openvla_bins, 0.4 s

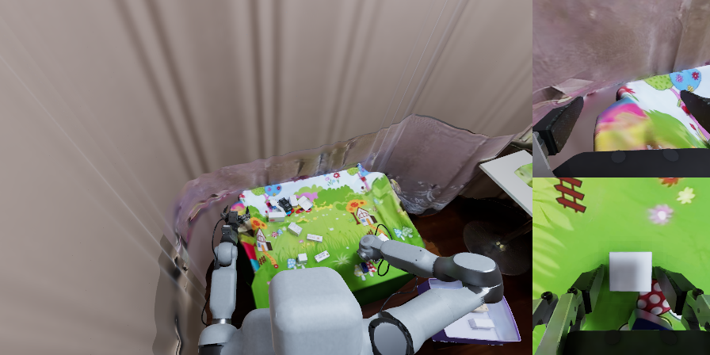R 521 396 1293, 30 42 86, 60 61 -51, 60. L -149 149 1335, 8 -59 80, 100 4 -7, 100. Camera 1290, -3 -62 -78

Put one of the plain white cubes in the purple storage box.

127 128 128 128 128 128 0 128 128 128 128 128 128 255
